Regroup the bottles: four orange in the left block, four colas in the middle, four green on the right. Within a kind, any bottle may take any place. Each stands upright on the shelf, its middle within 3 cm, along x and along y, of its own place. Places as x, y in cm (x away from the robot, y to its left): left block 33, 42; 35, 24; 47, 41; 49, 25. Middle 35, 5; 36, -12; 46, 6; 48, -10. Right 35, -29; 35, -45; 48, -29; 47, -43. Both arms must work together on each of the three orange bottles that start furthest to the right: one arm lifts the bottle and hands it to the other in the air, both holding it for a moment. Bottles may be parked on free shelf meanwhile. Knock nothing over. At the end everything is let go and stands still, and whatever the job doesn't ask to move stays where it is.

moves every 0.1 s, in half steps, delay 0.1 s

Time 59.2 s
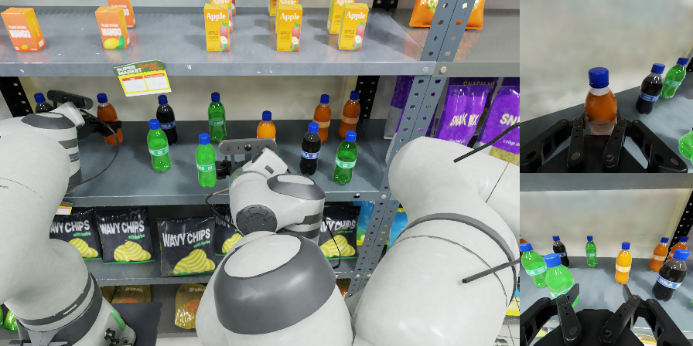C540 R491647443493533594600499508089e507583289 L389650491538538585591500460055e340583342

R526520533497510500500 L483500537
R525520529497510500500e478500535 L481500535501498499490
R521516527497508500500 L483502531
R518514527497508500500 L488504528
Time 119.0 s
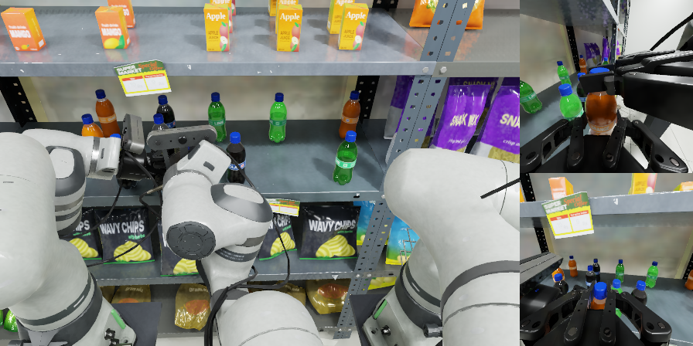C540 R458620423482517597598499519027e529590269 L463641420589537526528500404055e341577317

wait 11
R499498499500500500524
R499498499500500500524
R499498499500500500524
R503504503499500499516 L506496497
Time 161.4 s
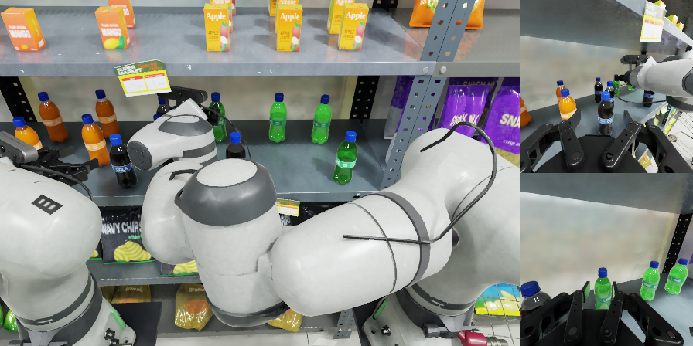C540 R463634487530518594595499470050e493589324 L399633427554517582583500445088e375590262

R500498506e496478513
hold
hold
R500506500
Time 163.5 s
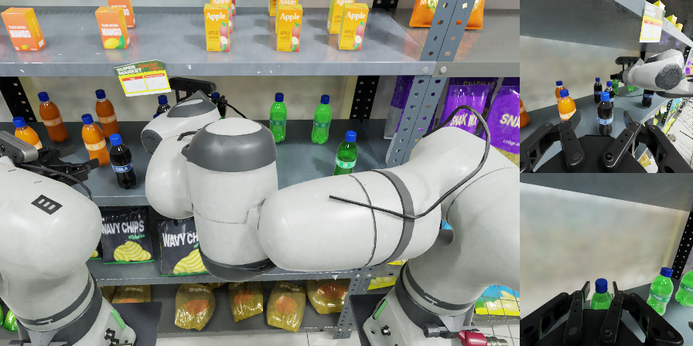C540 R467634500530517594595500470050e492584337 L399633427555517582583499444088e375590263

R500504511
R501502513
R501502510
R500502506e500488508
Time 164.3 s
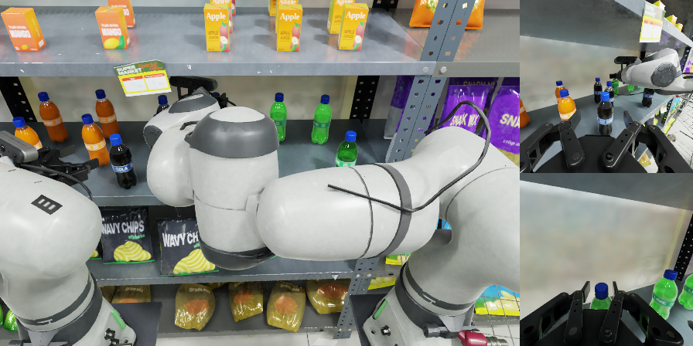C540 R468634503530517594595500470050e492582341 L399633427555517582583499444088e375590263

hold
hold
hold
R500500500500500500460
R500500500500500500460
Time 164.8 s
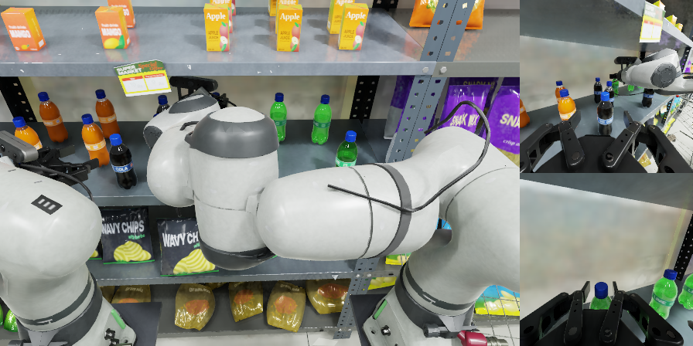C540 R468634503530517594595500470049e492582341 L399633427555517582583499444088e375590263

R500500500500500500460
R500500500500500500463
R500500500500500500472e501484507
R500500500500500500473e500480508
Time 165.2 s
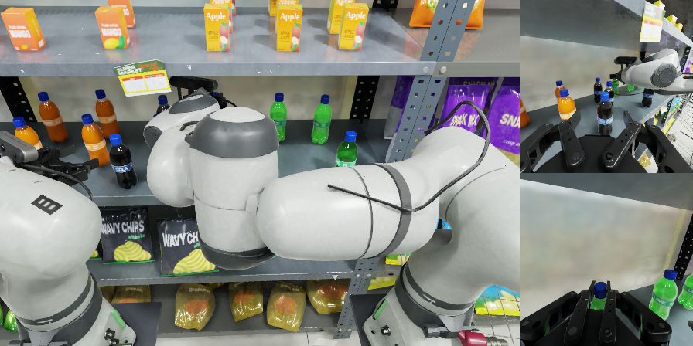C540 R468634503530517594595500470027e492582341 L399633427555517582583499444088e375590263

R499500501500500500473
hold
R500486497
R503474494
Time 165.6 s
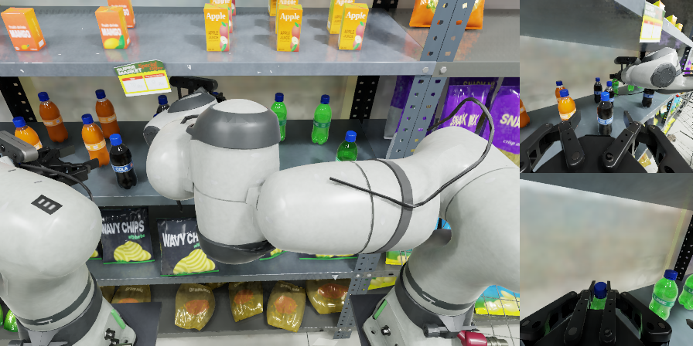C540 R468634503530517594595500470027e492580341 L399633427555517582583499444088e375590263

R519468482
R531470469500502500490
R549482455e502470451
R552484450
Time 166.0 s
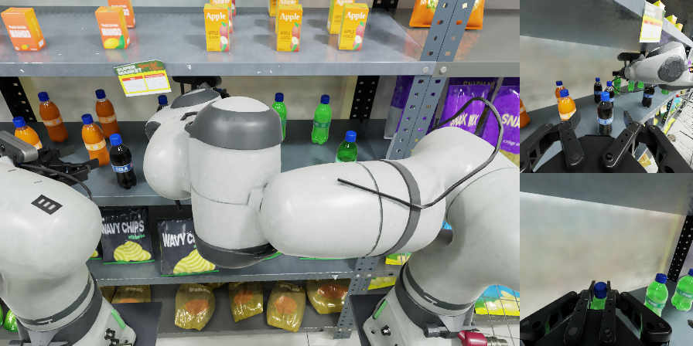C540 R471629500530517594595500469027e492577338 L399633427555517582583499444088e375590263

R557486453500496500490
R560486458500494500490
R560492467500492500490
R558494474500490500490
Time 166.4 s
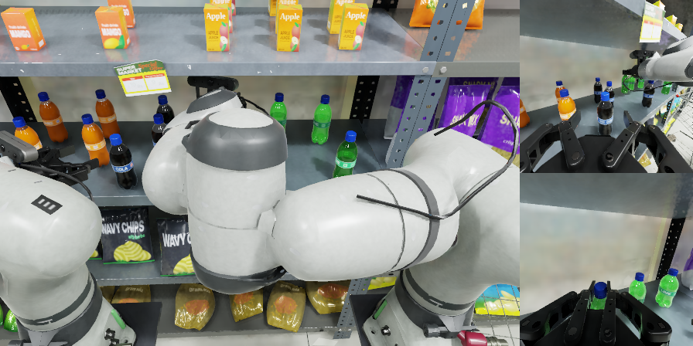C540 R482627491529517594595500470027e493575327 L399633427555517582583499444088e375590263

R554496481500488500490
R553496485500488500490
R550498485500490500490
R551500486500490500490
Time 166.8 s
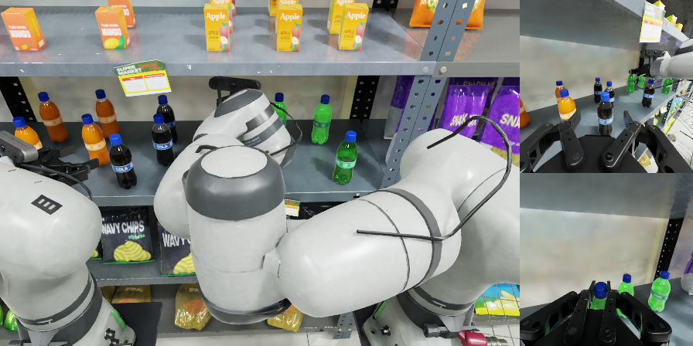C540 R494626487521517596598500478027e494584320 L399633427555517582583499444088e375590263

R555498482500492500490
R560498478500492500490
R554498470499498501490
R547498465
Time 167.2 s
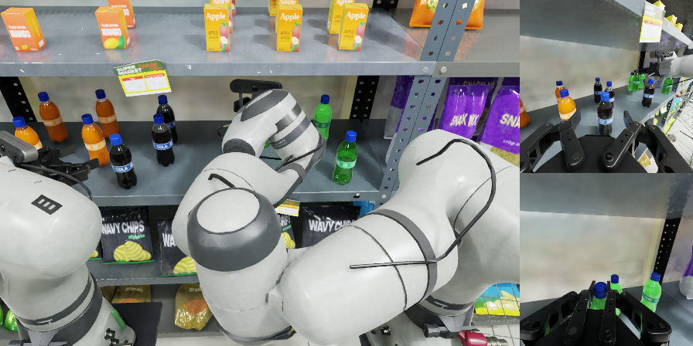C540 R505625484516517597599500484027e495595317 L399633427555517582583499444088e375590263

R537504464499504499490
R534508464e509490466
R531514469e509500472
R530514471
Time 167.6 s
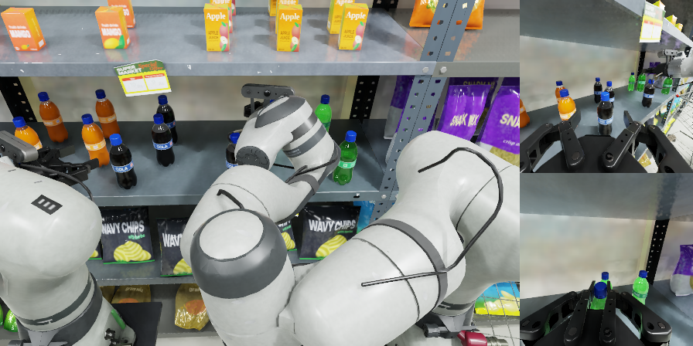C540 R511625477517517597599499483027e497597312 L399633427555517582583499444088e375590263

R522518476497498500490
R519518479499496501490
R517516489
R513518490
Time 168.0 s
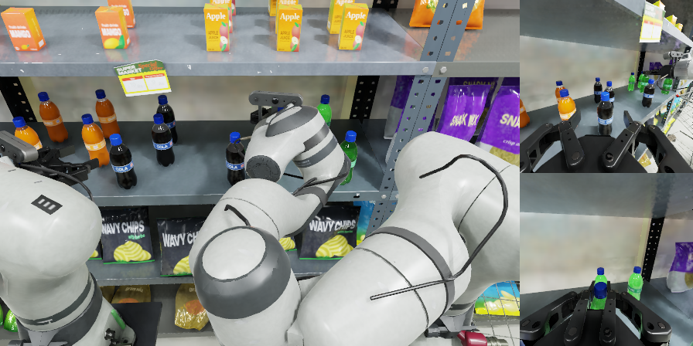C540 R515628473515517597599500485027e499600308 L399633427555517582583499444088e375590263

R506518492
R509516492499500499490
R511516494
R509516494
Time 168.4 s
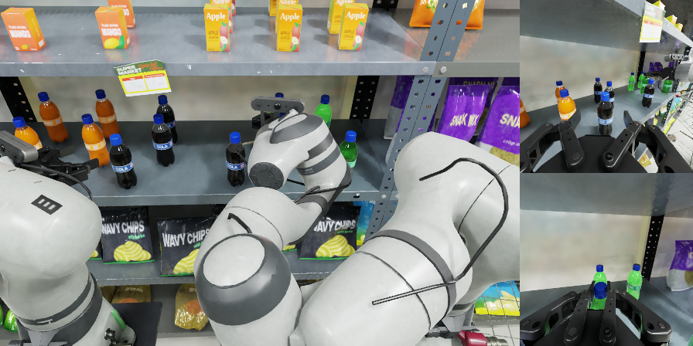C540 R515630473514516598599500486027e500602307 L399633427555517582583499444088e375590263

R507518496
R506516497
R504518499
R504518499
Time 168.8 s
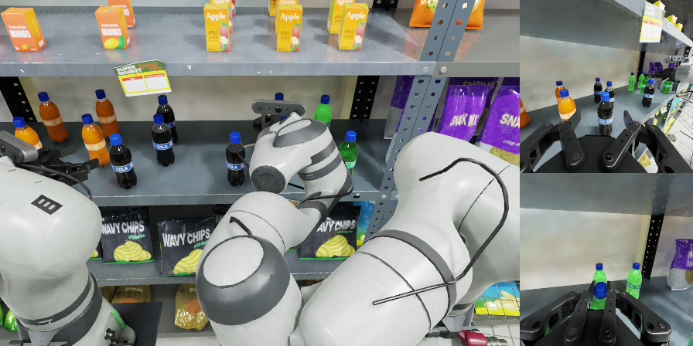C540 R516632472514516598599500486027e501603307 L399633427555517582583499444088e375590263

R504510499
R504504499
R506506497
R506508497
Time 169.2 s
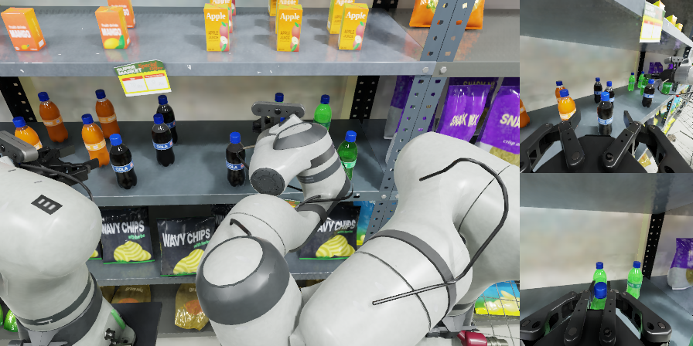C540 R515633472514516598599500486027e501603307 L399633427555517582583499444088e375590263

R506506497
R506504497
R504502499
hold
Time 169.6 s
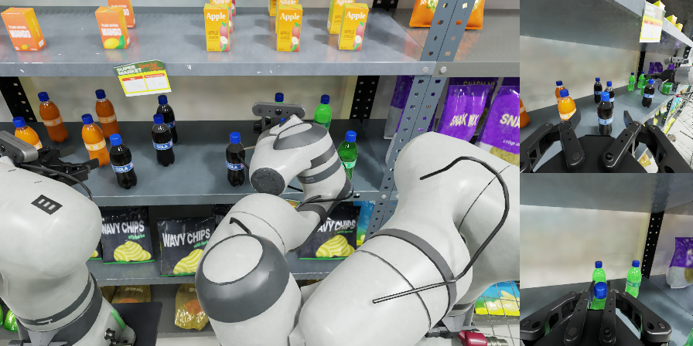C540 R516633472515517597599500485027e500603307 L399633427555517582583499444088e375590263

hold
hold
R500502500500500500524 L503500503500500500462
R500500500500500500524 L507500507500500500462
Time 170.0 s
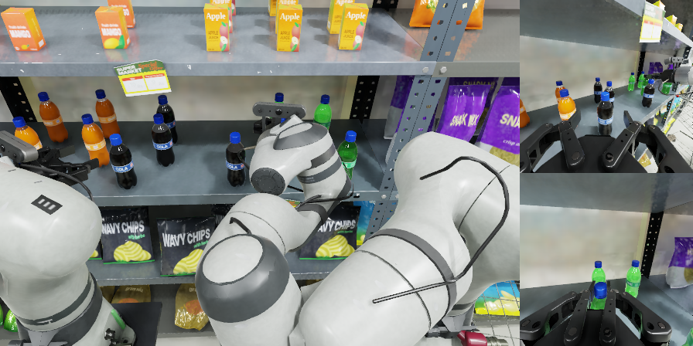C540 R516633472515517597599500485027e500603307 L399633427555517582583499444086e375590263

R500500500500500500524 L508500511500500500465
R500502500500500500516 L510502513500498500475
R500502500500500500506 L508502511500498500484
Re494486503 L508502509500498500494
